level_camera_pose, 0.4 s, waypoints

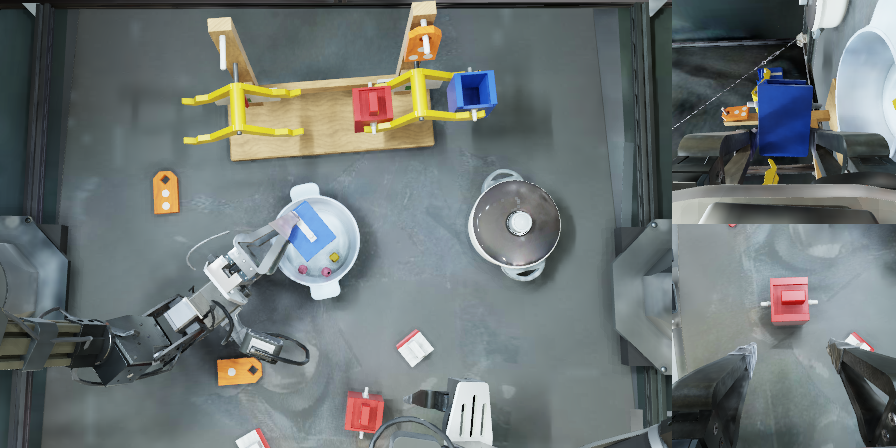R 78 758 -161, -55 83 6, 12 0 99, 58. L -64 736 86, 78 1 62, -4 100 3, 40. Camera 857, -1 99 12, 100 1 0
R520690210445583506512500599058 L484684272578501562496600503040

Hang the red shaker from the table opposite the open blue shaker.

R516690210443582506513501599059 L484680272578511562512594468000
